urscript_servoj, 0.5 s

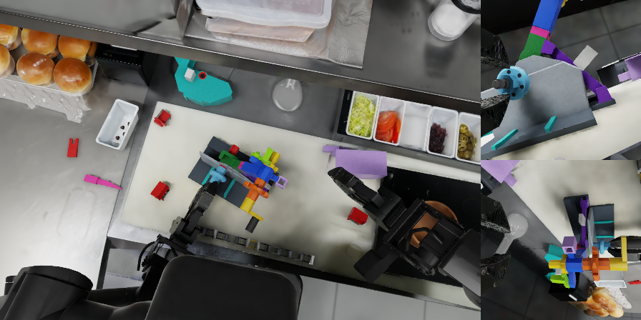R joints -34 -98 58 -137 31 -11 11, 364 -170 281, 46 64 -61, 19 60 77, 29. L joints 10 36 -69 -97 -78 60 29, 317 105 99, 96 -28 1, 10 33 -94, 35. Camera 153 -9 1110, 23 6 -97, 23 -97 0
servoj([-0.5990, -1.7071, 1.0059, -2.3931, 0.5411, -0.1879, 0.1914]) # right
rq_move(177) # right
servoj([0.1740, 0.6357, -1.2065, -1.6996, -1.3603, 1.0485, 0.4981]) # left
rq_move(161) # left

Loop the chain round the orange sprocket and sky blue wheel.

rq_move(174) # right
servoj([0.2634, 0.7422, -1.2392, -1.8786, -1.3674, 1.0665, 0.3810]) # left
rq_move(137) # left
